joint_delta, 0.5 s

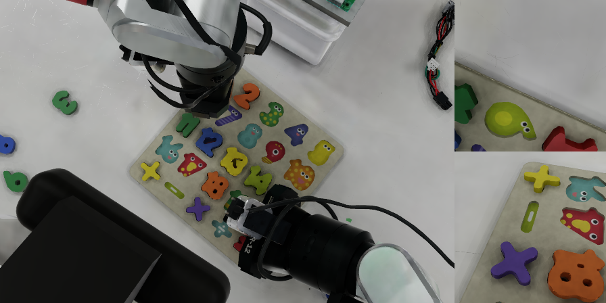R joints -35 -49 57 -94 73 -36 -2, 200 -28 20, -11 82 -56, 99 13 0, 0. L joints -75 44 -72 -90 -114 -72 92, 336 96 53, -3 -4 -100, 93 36 -4, 50. Camera 148 -45 826, 15 10 -98, 54 -84 0

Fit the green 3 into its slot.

R500498503501504501504500 L728720606268420536216501
